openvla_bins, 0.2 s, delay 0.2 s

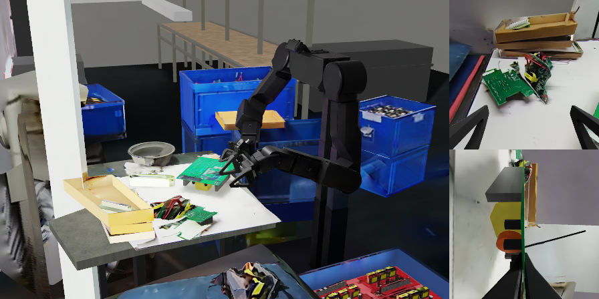R -12 47 1994, -65 31 -69, -3 -92 -39, 2. L 10 97 1694, -88 44 -18, -35 -35 87, 99. Camera 793, 0 -94 -34

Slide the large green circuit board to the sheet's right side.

126 126 138 129 140 133 0 128 128 128 128 128 128 252
